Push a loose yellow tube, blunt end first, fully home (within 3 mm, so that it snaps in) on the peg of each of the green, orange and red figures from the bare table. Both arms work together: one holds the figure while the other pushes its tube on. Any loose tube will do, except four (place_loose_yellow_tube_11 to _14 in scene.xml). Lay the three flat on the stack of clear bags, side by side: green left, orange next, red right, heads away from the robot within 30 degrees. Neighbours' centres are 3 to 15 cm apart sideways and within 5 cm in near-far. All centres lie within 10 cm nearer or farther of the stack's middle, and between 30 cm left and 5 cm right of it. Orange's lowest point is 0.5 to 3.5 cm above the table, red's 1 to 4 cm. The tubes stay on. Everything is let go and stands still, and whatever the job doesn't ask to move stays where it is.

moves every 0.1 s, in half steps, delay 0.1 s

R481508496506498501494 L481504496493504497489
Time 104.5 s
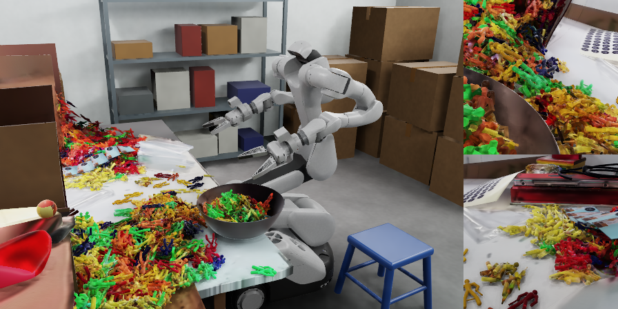C520 R468656770412534467465500594119e626619810 L513660653412536470459470586119e661619720

R461516489515494503494 L460506492487506494489
R446520486520492506483 L438508488480508492472e477580407
R438520484522490508487 L426508486476512492478e464588391
R440518485522490506495 L425506492476514492490
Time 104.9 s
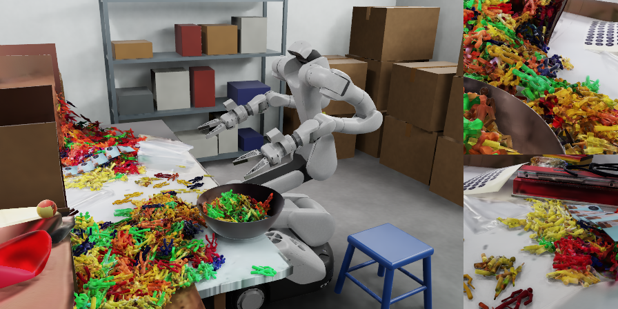C520 R461660768413536467461490591102e618629813 L505662650413538470460481590089e657629710

R438516484522490506489 L426504488476512492479
R436518484522490506488 L426506486474512493479
R439518481522492506494 L427506484476510492490
R439518479522490508489 L429506483476512492481
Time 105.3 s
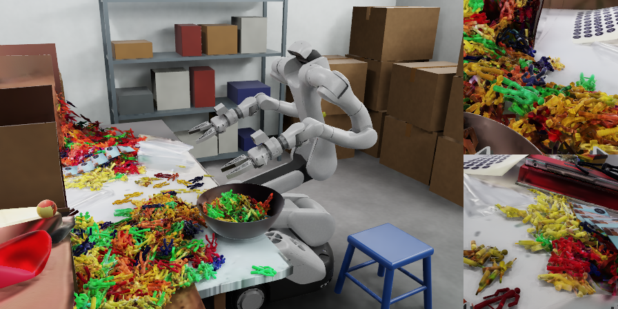C520 R449665766414539467456475586086e602643818 L491664648412538471467498595060e646642693

R435520482524490508488 L427506482474512491480
R444518483522490506494 L436506486476510492491
R440518483523490504491 L440504485476514491489
R435522480527488503491 L442508487475516487488
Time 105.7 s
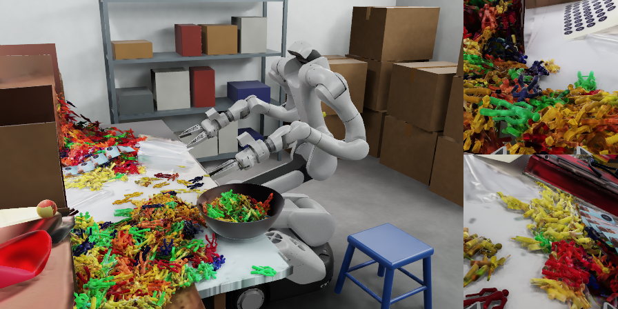C520 R438669762415541468452461578071e585650822 L478667646412539472476515596037e633649678

R451512487519492504495 L459502490482512489493
R453508489519490502494 L470500494481514487496
R450518483526486499494 L473506499478520482500
R446514484530484496494 L480506500475524478500
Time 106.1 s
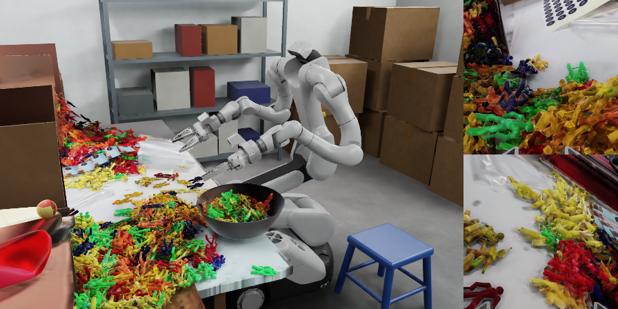C520 R429674759417545467446450567059e568652826 L471668645413544476488530595023e623649663

R450508485529486494500 L487504498475524478500
R457502488529486494500 L492504500477524478500
R459498490529484492500 L492504502479526478500
R460498492529484490500 L493504504479526478500
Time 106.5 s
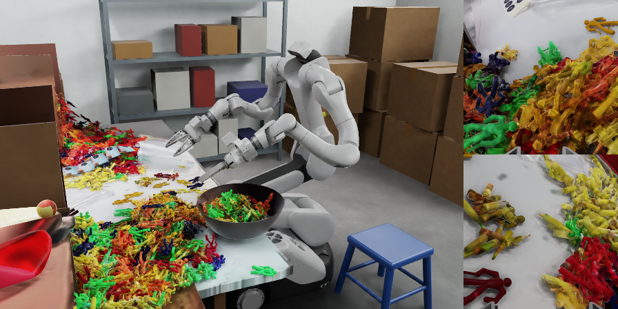C520 R422678754424557468435442549055e545650831 L469670647417554483510544589022e613641645

R460496492529486490500 L494504501477526476500
R460492492529486492500 L494504499477524476500
R458488492529486492500 L491498494477524478500
R456488494529486490500 L491496496478524480500
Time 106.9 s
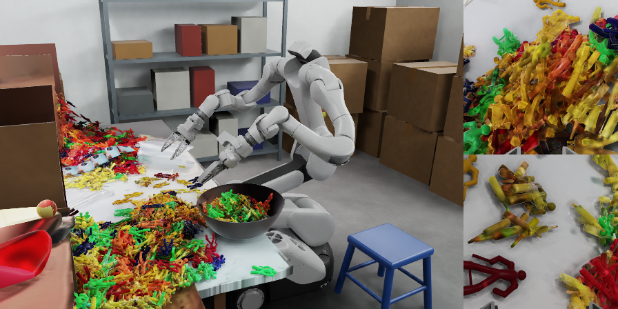C520 R418682751435570472424441528055e522640832 L468673650426566490535551578022e602626630

R450482494527488493500 L490494492476524480500
R450478494525486493500e417442472 L488494492478524480500
R451476491523484493500e429446469 L485488487478522480500
R462486485523482491500 L482482489476524482500
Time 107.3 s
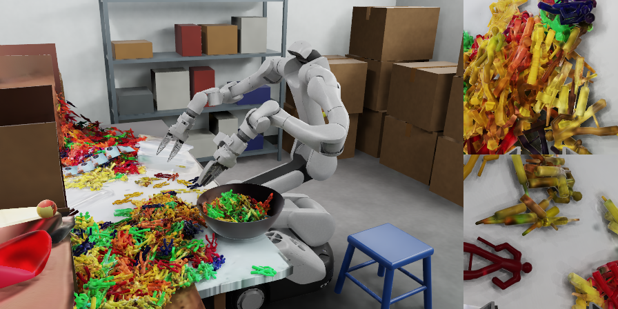C520 R413685749445581481417445507055e504628828 L469678652437577493558553562022e590610621

R464486485523482493500 L473472485476524484500
R464482485521480494500 L471470487477524486500
R469488486520480490500 L469468490477524486500
R473492489520478490500 L470472494478524484500
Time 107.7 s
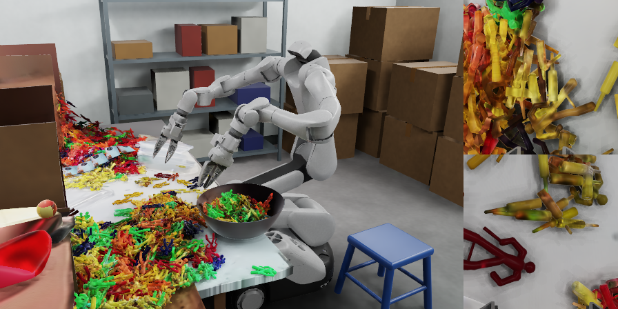C520 R409686747454588488413453486055e493619822 L469680653449586492576549542022e576595618

R477494488518478490500 L469474500478524484500
R480496490518476488500e461446469 L472478503478526484500
R484500491518476488500e463442467 L475482507480526483500
R474484491516476491500 L485490509484522481500
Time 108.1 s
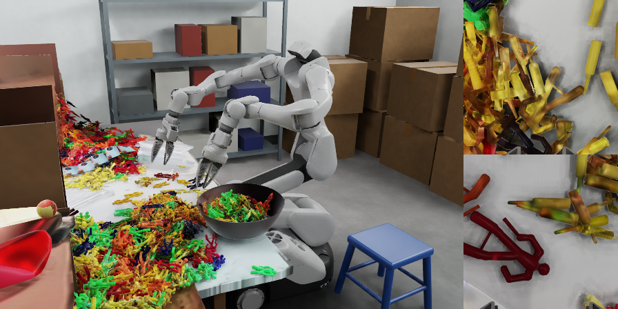C520 R407690747465594495412466466055e487612815 L467680653461591487589541521022e563585620

R482492491516474489500 L496498513486518480500e440444526
R493502493517474484500 L518508521491510477500e442446528
R495506495517474484500e477460456 L523502526498502478500
R495504495514476487500e479458457 L540516529504494477500
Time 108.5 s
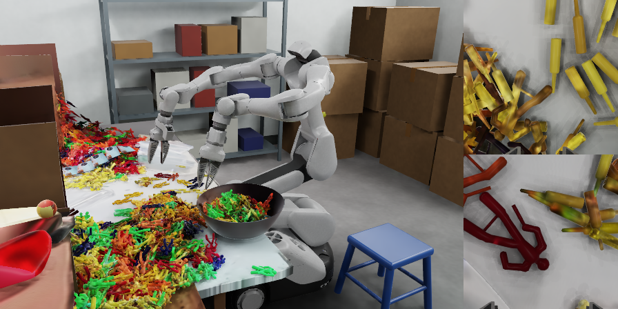C520 R406691746476597502417480447055e482605808 L470682656476596483596526510022e552577624

R484488491511478492500 L553526528506488476500
R488494492509482492500 L552526524504488481500e471482520
R497500495505490495500 L530516517502494489500e480474514
R500502498505492497500e493474483 L512500508501494494500
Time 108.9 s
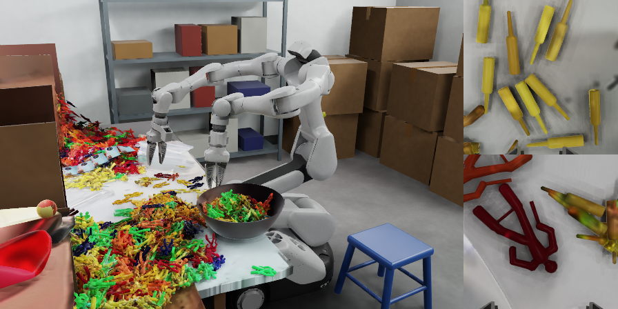C520 R404691746482598506424490435055e479600800 L481688662491599485598511516022e546575628

R502502500505492495500e492470481 L520506510502494491500
R488486492504492499500 L527514513504494489500
R493492493504494499500 L525514511504494491500e489484508
R500500498504494497500 L520510510503494493500e490478510
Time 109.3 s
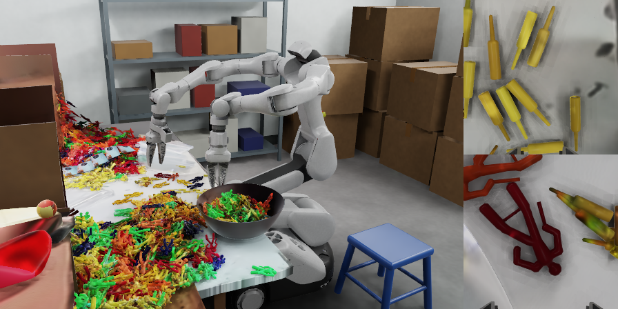C520 R404692746484598509427494431055e478597797 L485690664498599487598505520022e544574630

R498500500504494497500e495478487 L507498503500496498500
R498502502e495474487 L507500503502498498500
R488488492500496500500 L511506504501498496500
R495492493 L511506506501496496500e490478510
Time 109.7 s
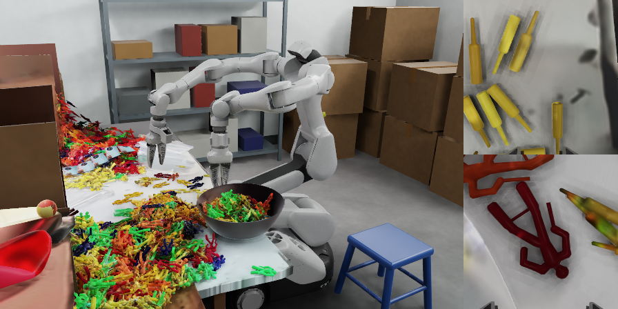C520 R404693746486598510430497429055e478594794 L487690665500599488597502523022e542571631

R500498498502498498500 L514506507501496496500e490474512
R502500500502498498500e498484490 L498496500500498500500
Re497482495
R491490496
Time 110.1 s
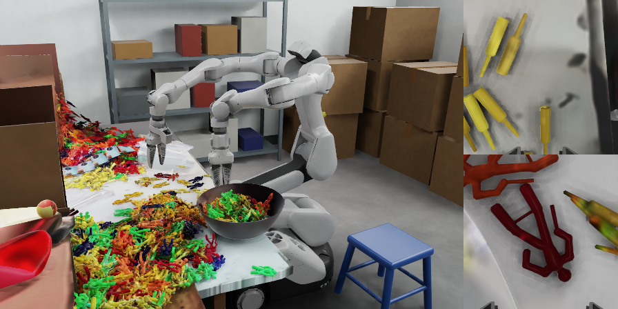C520 R405693746487599511430499428055e478593792 L489691666503599489597500524022e541569633

hold
hold
hold
hold
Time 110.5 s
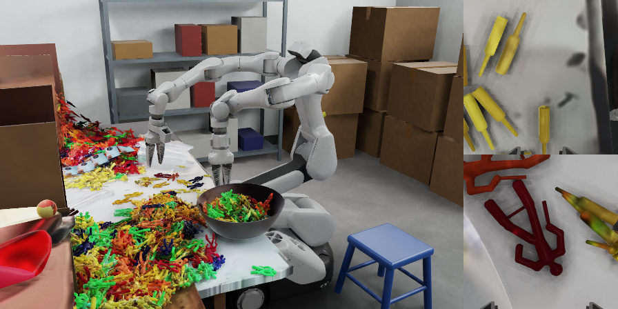C520 R404692746487599511431498428055e477592792 L489691666503599489597500525022e541569633

hold
hold
hold
hold
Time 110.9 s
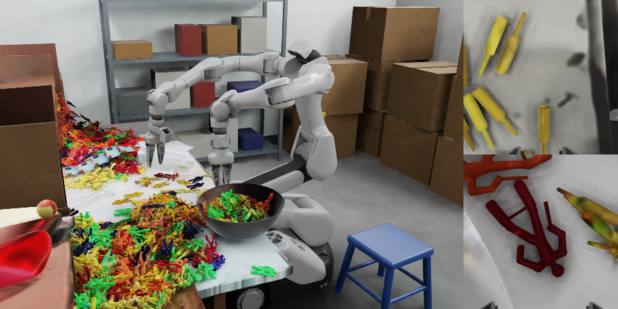C520 R404692746487599511431498428055e477592792 L489691666503599489597500525022e541569632

R504502497 L500504500504500499500
R507506495 L500508500506500501500
R507508495500498500500 L502512500506500501500
R507508495 L504512501506500501500e511494492
R507510496e497484496 L503512504508500500500e513492491
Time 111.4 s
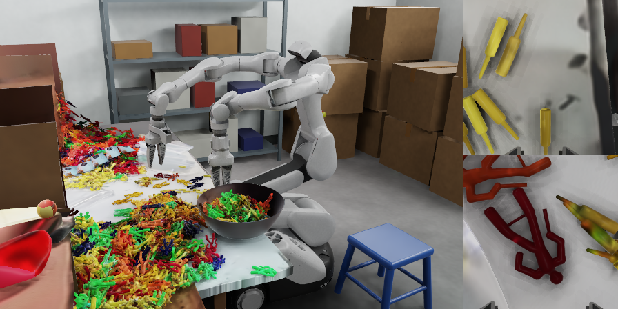C520 R405693744486599510432498427055e477592792 L489693666503600492597499524022e543569631

R507510496e497480495 L495506497507498503500
R502498487 L499508496507498503500
R502498491 L502508500
R505504495 L502508502506500501500
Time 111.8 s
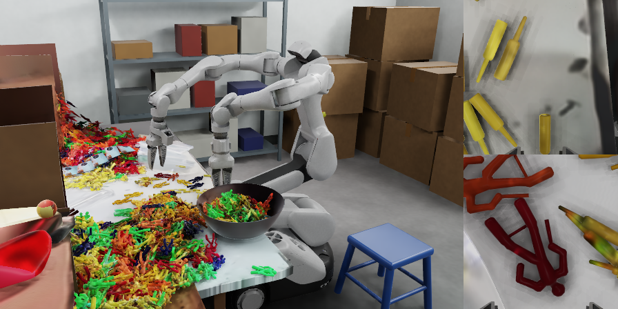C520 R406695743487599510432498427055e477590791 L489695665502600497597499525022e545569629

R505506495502500502500 L502510502506500501500
R507510495 L502512500506500501500
R509510494e499486496 L502512502506500501500
R507510496500498500500e497484496 L500510500507498503500
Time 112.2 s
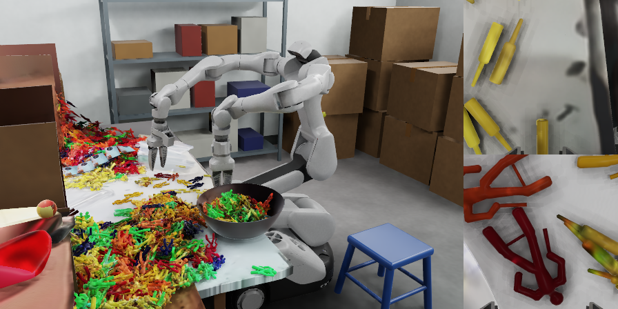C520 R407696743486598511432499427055e477589791 L489697666501600501597499524022e548571627

R502500489 L502510500507498503500
R506504491 L504512501506500501500e513500491
R507506495 L505508503e507498496
R505508497 L498504498
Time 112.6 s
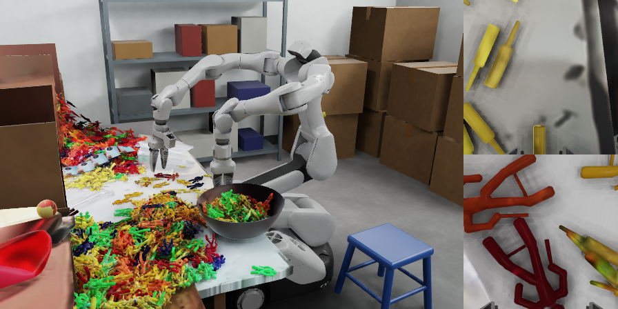C520 R408697741486598511433498426055e477588790 L490699666500600505597499524022e550572626

R505510497 L495506497
R508514498 L498508498
R510516498e500492492 L498508500
R510516498e500492492 L498508500
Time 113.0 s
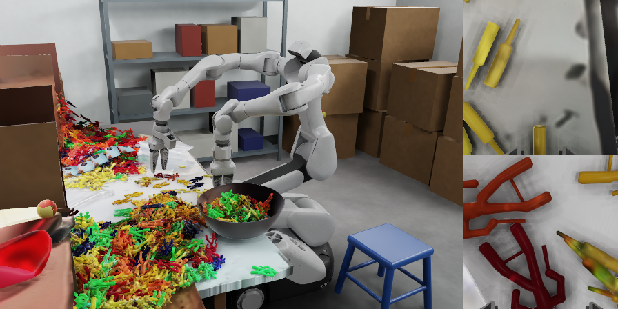C520 R409699741486598511432498426055e477588789 L490700666500600505597499525022e550572626

R500504492 L498510498
R499508496 L498512498
R500512502 L498512498
R504516501 L498510498
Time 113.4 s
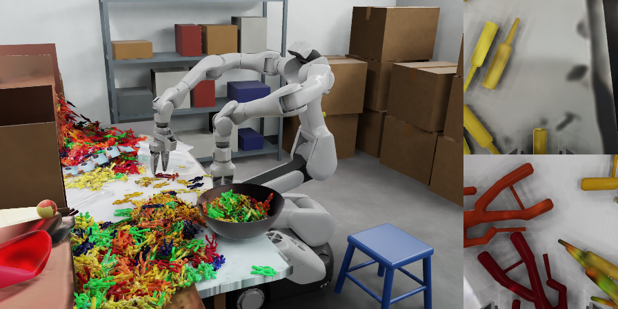C520 R409700740486598511432498426055e477588788 L490702666500600505597499525022e550573626

R504516501 L500508498
R504516501 L500508498
R503514504 L500508498
R503512504 L498506498
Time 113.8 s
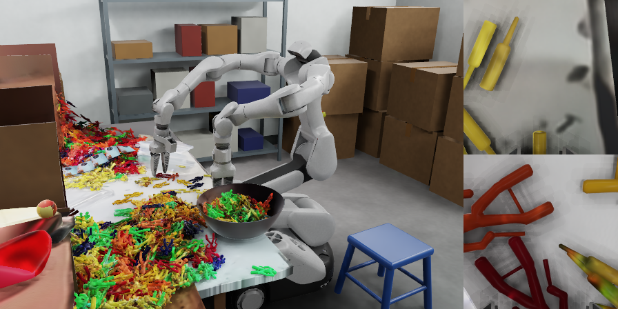C520 R410702740486598510432498426055e477589788 L490703666500600506597499525022e549574626

R502510502 L498506498
R502510502e501496494 L498506498
R502510502e501494494 L500508498
R500500500 L500500500
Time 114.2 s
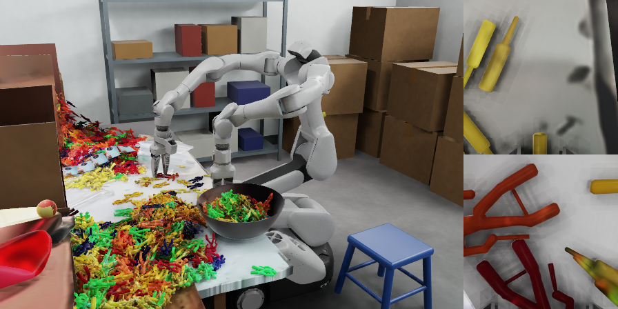C520 R410704740486598511432499427055e477589787 L490704666500600505597499525022e549575626

L500500500
hold
hold
hold
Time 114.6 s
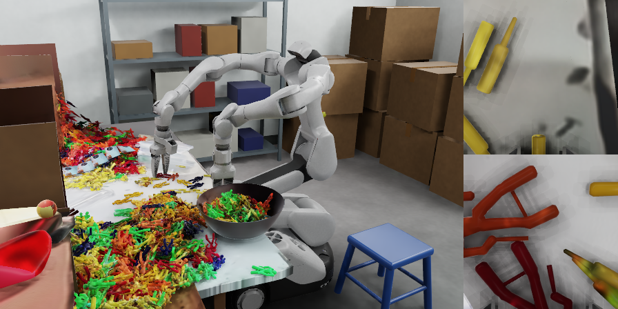C520 R410704740486598511433498426055e477588787 L490705666500600505597499525022e549575626

L498502498
L498504498
L500504498
L497504496
L497506496
L497506496
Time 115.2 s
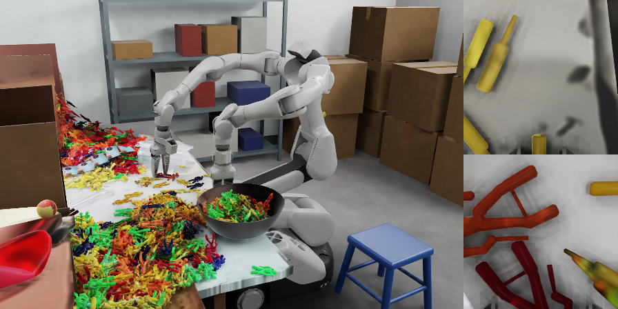C520 R410704740486598511433498426055e477588787 L490705666500600505597499525022e549575626

L500500500
hold
L500496500
hold
hold
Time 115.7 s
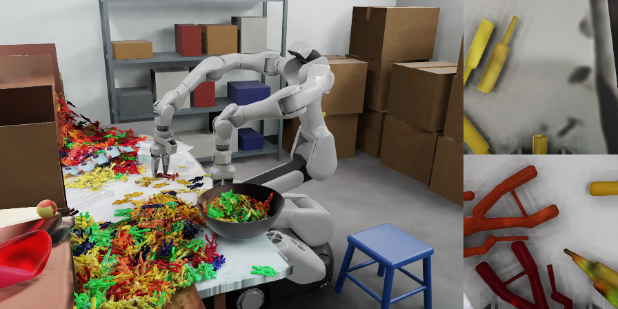C520 R410704740486598511433498426055e477588787 L489705666500600505597499524021e549575626

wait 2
R500500500500500500494 L502500500500500500494
R500500500500500500494 L502500500500500500494
R498500500500500500488 L500500498500500500490
R498500500500500500488 L500500498500500500492
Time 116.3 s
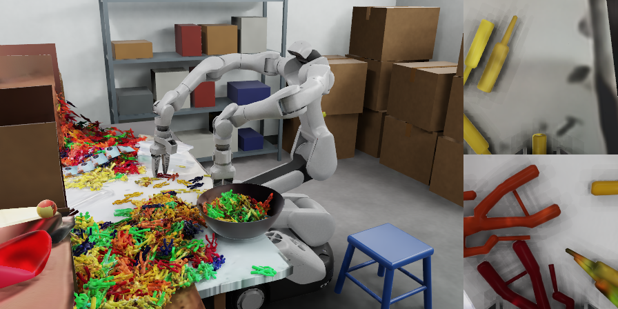C520 R410704740486598511432498426047e477588787 L490705666500600505597499524013e549575626

R500500498500500500488 L500500500500500500494
R502502498500500500488 L500502500500500500495
R502502498500500500494 L500502500500500500495
R502502500500500500494 L500500500500500500495
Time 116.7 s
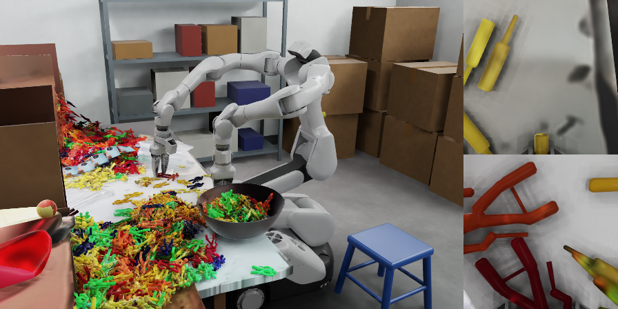C520 R410704740486598511432498426038e477588787 L490705666500600505597499525007e549575626

R502490500500500500494 L500486500500500500504
R502480500500500500504 L500472502
R508470500496498501500 L495464525506486499500
R515466501491498504500 L489462549512474498500
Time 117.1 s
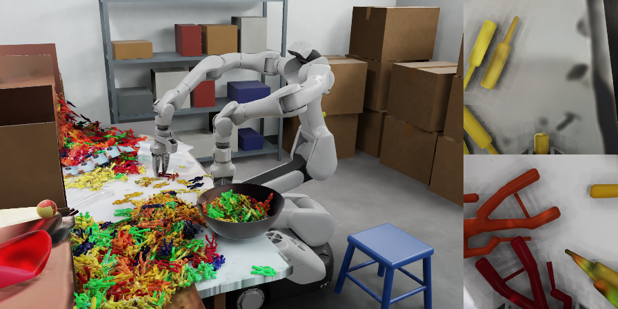C520 R411702740486598510433498426038e477586789 L489701667500600506596499526007e549574626

R527464501484494509500 L494468560513468495500
R537462501480492512500 L496472564513466493500
R539458502478492513500 L498476564513466493500
R539456500478492513500 L501478565513466493500
